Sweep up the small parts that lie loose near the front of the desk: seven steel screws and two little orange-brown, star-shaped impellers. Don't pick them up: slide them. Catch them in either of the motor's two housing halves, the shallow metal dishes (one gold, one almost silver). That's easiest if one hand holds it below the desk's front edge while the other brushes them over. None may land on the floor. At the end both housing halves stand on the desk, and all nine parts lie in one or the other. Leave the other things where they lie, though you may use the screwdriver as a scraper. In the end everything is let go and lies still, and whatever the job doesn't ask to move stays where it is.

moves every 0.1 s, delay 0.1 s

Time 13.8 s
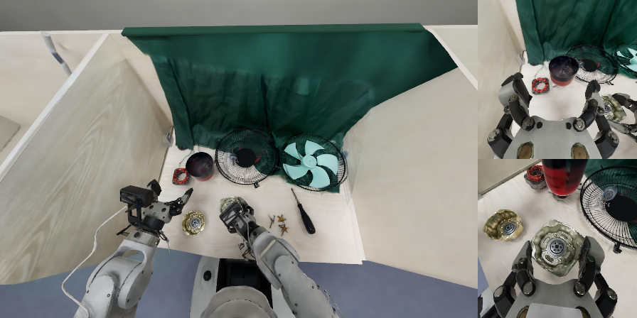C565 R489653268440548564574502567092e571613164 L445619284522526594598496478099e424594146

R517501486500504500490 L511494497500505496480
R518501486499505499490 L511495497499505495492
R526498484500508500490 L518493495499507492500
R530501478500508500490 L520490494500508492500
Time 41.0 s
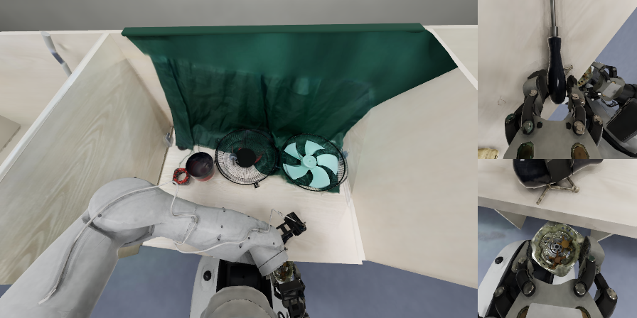C565 R539682215481549585598501522091e585585135 L534667235534594493548476416036e443575257

L503501496
L502500498
hold
hold
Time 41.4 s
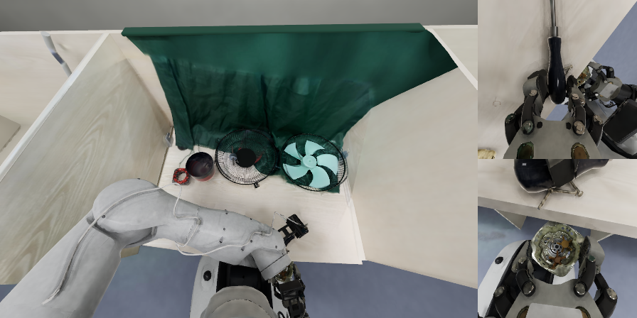C565 R539682215481549585598501521091e586585135 L535667233534594493548476416036e445576257

hold
R498500499500498500490 L502500497
R497500498500496500490 L505500493
R498500499 L508500488498500499490
L509500488495500498490
R501500500 L509500489494500497490
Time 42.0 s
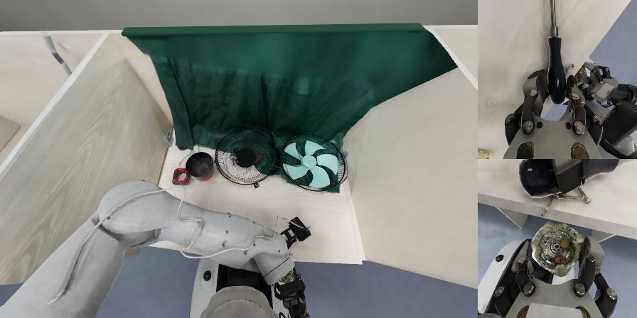C565 R539682214478548585597501524091e587585135 L537667230535593491548474416036e446577256

R504500500 L508500490495500497490
R512500500 L508500489495499497490
R518500499 L508500489495499497490
R519501498 L508500489495500497490
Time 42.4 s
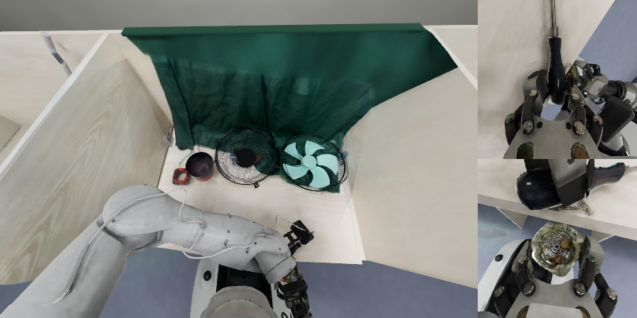C565 R542682215477548585597502525091e589584135 L541667225539591484547466419036e446580254

R516501498 L508500490495500497490
R509501499 L505500494497500498490
R507501499 L505500494497500498490
R507500499 L506500492496500498490
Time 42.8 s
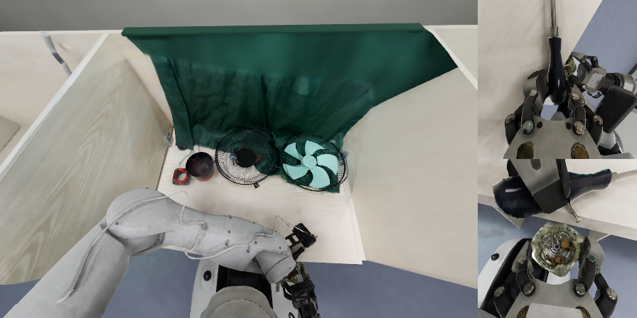C565 R547682214478548585597502525091e591583136 L543667222542588479546459421036e446582253

R508500499 L506501493497499498490
R504500499 L505500494498500498490
R502501500500501500490 L504500494497500498490
R502501500 L504500494
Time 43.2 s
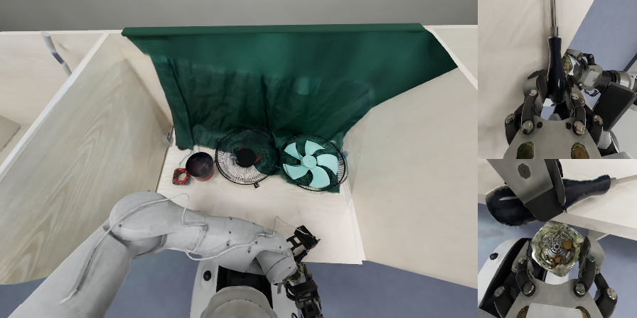C565 R549682214478548585597502525091e592582136 L546667219544586475544455423036e447583252

R502501500 L504501494498500499490
R502501499500501500490 L504501495
L502501498
R501502498
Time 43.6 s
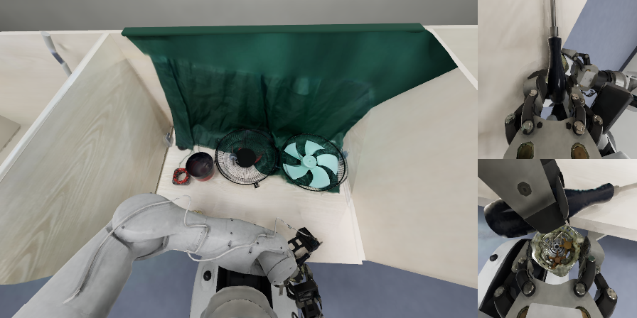C565 R550681215478548585597502524091e592582136 L547667217546585473544452424036e447585251

R501502498
R501502498
R500502498
R500502498
R500502498
R500502498
R501502498
R501502498
R500502498
R500502498
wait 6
L502491506500494500490
L505482512500489500490
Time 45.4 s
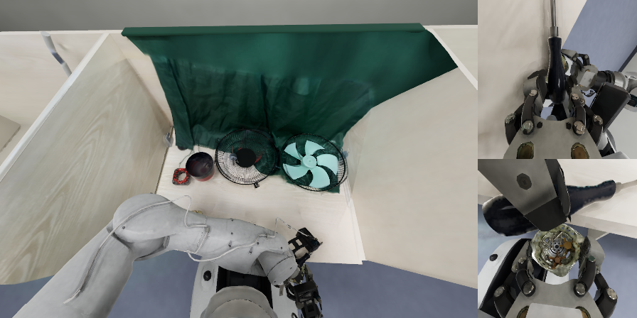C565 R550682214479548585597502523091e592582136 L547667218546585474545453424036e447585251

L509482516500485499490
L511488516501483500490
R500500491 L510494516500483500490
R500500481 L512494516500483499490
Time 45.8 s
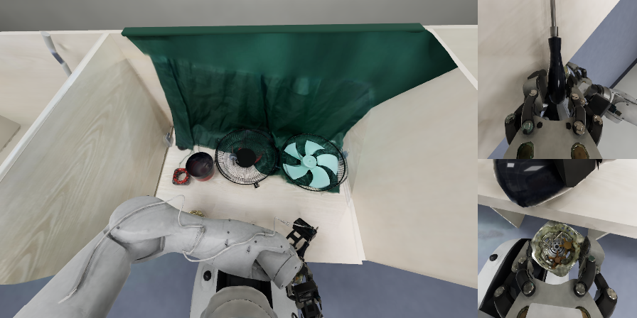C565 R550682214479548585597502523091e592582135 L550662225549586486562455436036e445587249

R497494477 L511496518500482500490
R495488480 L511497517500482501490
R491475491500501500490 L512497516500482500490e508510489
R489468500 L512496516500483500490e509510489
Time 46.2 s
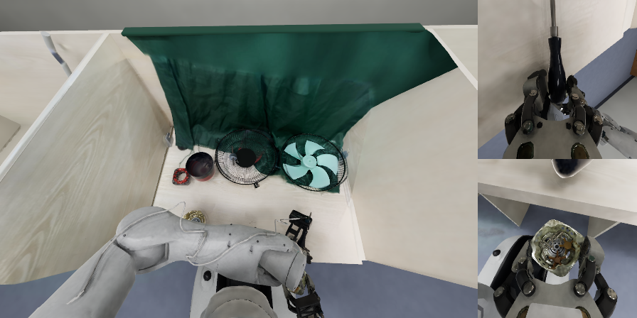C565 R549679206480549585597501523091e592578133 L554662233549587501578456455036e447592245

R487465503500502502490 L511497518500483501490
R488465502 L512497517500482500490
R488465502 L510497521502483501490
R489465503501501501490 L510497521502484501490
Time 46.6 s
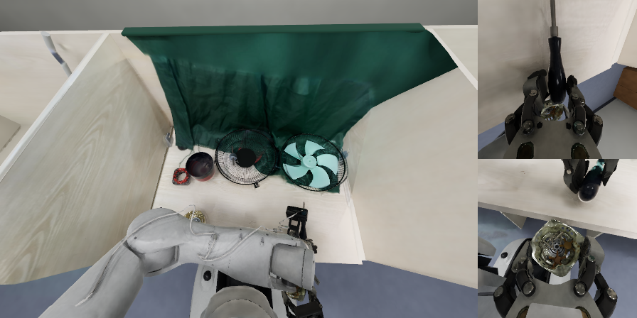C565 R545666207481549585598501521091e593570130 L558662240546588513588457478036e452592244

R493478502 L510498520502483501490
R497492501 L510498518501483501490
R499498501 L510499516500483501490
R499498501e509502505 L509499516500482501490
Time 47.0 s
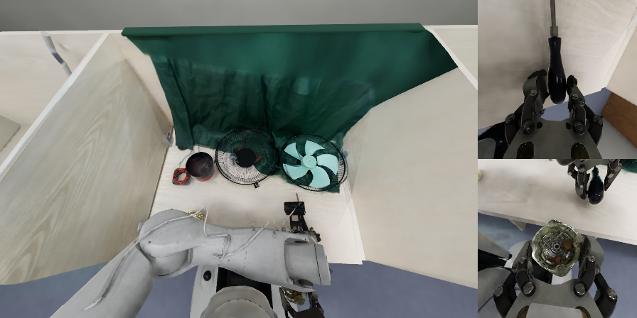C565 R543659207482548586598501520091e595565130 L561662248538588526592460500036e460591242

R499497502e510503506 L509501513499486500490
R498497503 L509502510499490499490
R499497503 L507501509500492500490e514490503
R500498503 L507500506499494500490e514486507
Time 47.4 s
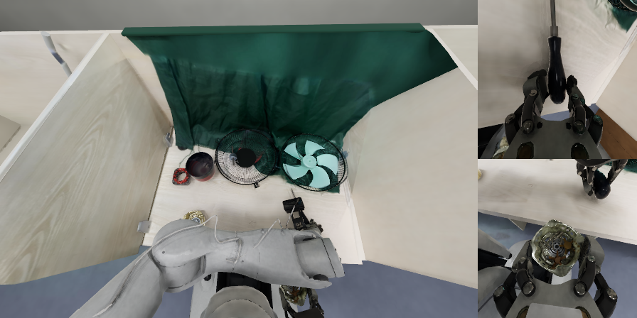C565 R542659207481548586598501521091e597566131 L563664253532589533591461517036e465593237

R500498503 L505497509
R500497502e508503505 L502500504
R500497502e509503506 L503503501500499499490
R498497503 L504504502e508489506
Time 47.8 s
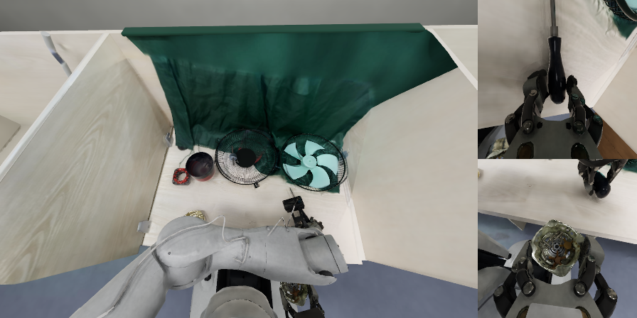C565 R543659207482548586598501520091e598567132 L564665255530589534590462522036e469590239

R499497503 L503504501500499500490e509487507
R499497503 L502501505
R499498503 L502499502
R499498503 L503498500
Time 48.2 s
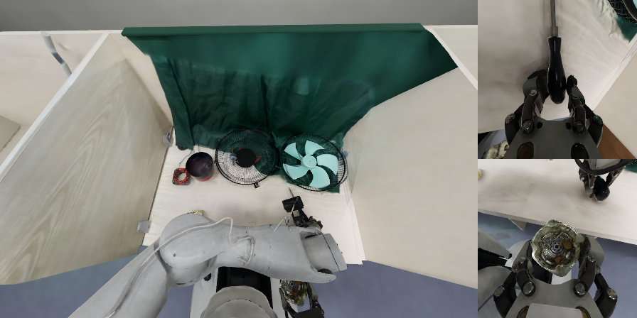C565 R543659207481548586598501521091e599567132 L565667256529589534589462524036e471587241

R500498503 L502498500
R500498502 L502498499
R500498502 L502498499
R499498502 L502498499
R499498502 L502498499
R500498502 L502498499
R500498502 L502498499
R500498502 L501498500
R500498502
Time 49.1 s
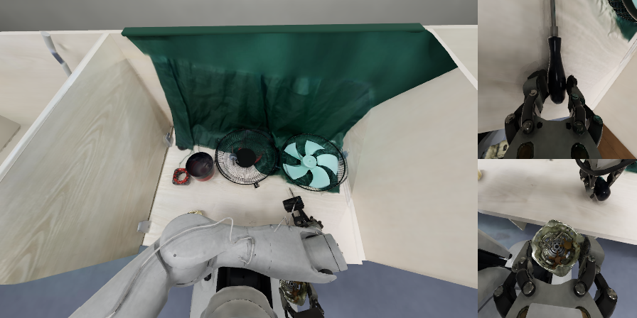C565 R543659207481548586598501520091e599567133 L565667256529589534589462523036e471587241

R500498502
R500498502
R500498501
hold
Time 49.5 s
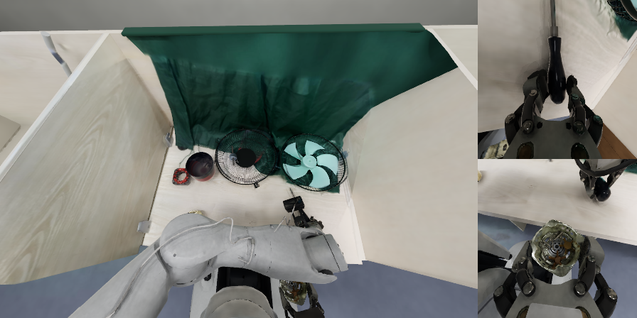C565 R543659207482548586598502520091e599567133 L565666256530589534589462523036e471587241

hold
hold
hold
L500500500500500500516
L500500500500500500516
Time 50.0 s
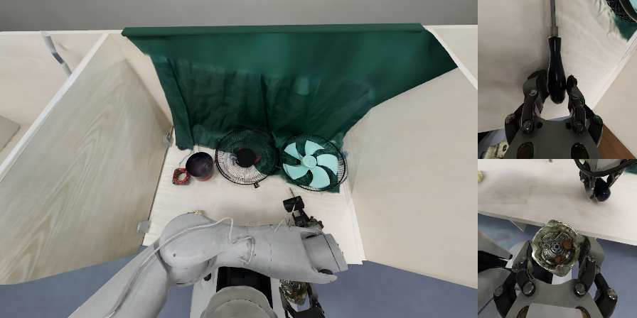C565 R543659207481548586598502520091e599567133 L565666256530589534589462523036e471587241

L500500500500500500514
hold
hold
hold
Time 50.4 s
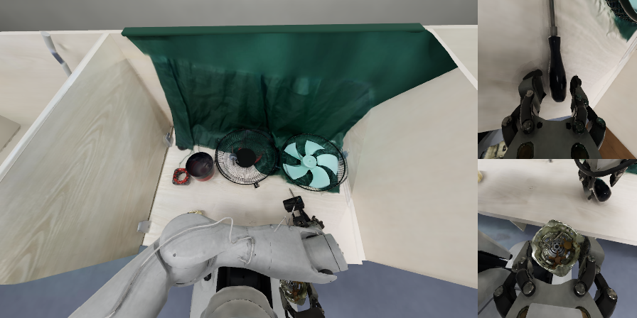C565 R543659207481548586598502520091e599567133 L565666256530589534589461523050e471587241

hold
R500500515
R500500530500501500490
R500498528
R499498527 L496487495500500500505
R499500530500501500490 L491474490500500500505e489492513
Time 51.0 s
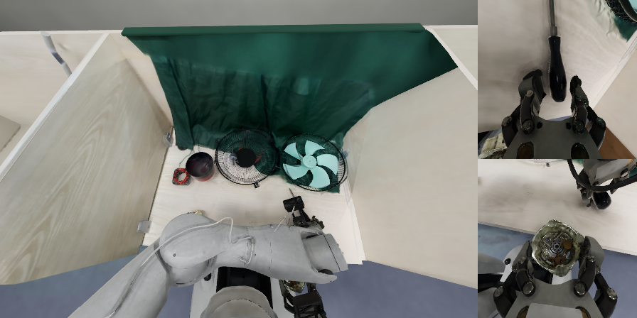C565 R543659216482548586598502519091e599571134 L565665256529589534589462523051e471586241

R500497529 L494475490e492488515
R500498526 L495472500
R500499526 L493470505
R500497526501501499490 L494470506e494479518
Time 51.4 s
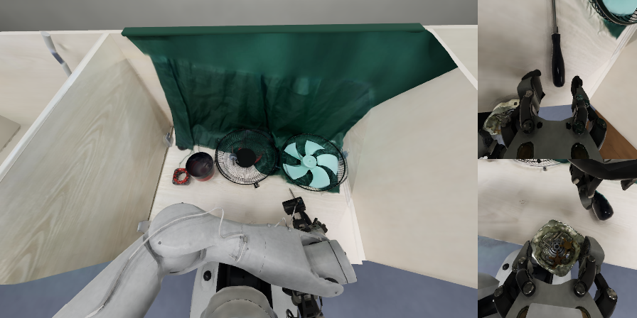C565 R542659226483549586598502518091e599576136 L562655253529589534589462524054e467583246

R500498519 L496480504e498476517
R499500517 L498490506
R499501517 L499498502
R499501516
